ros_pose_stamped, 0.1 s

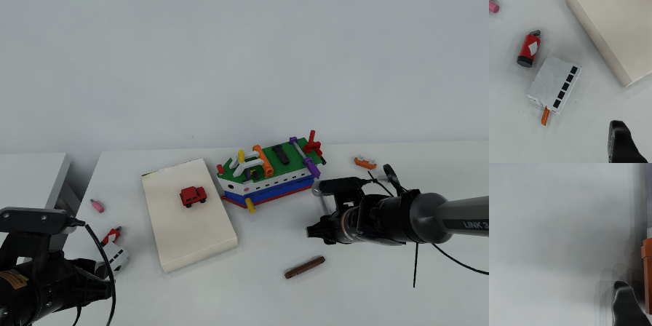R 371 -140 19, 46 3 -89, 11 -99 2, 30. L 223 262 176, 60 -8 -79, -13 -99 0, 25. Camera 37 36 585, 68 1 -73, -1 -100 -3
right_pose: {position: {x: 0.3711, y: -0.1400, z: 0.0194}, orientation: {x: -0.970, y: -0.057, z: -0.236, w: 0.001}}
right_gripper: {position: 0.0299}
left_pose: {position: {x: 0.2229, y: 0.2619, z: 0.1764}, orientation: {x: 0.945, y: -0.061, z: 0.321, w: 0.023}}
left_gripper: {position: 0.0248}

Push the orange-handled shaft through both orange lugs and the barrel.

right_pose: {position: {x: 0.3739, y: -0.1438, z: 0.0179}, orientation: {x: -0.970, y: -0.053, z: -0.237, w: -0.002}}
right_gripper: {position: 0.0295}
left_pose: {position: {x: 0.2229, y: 0.2619, z: 0.1764}, orientation: {x: 0.944, y: -0.061, z: 0.322, w: 0.023}}
left_gripper: {position: 0.0261}
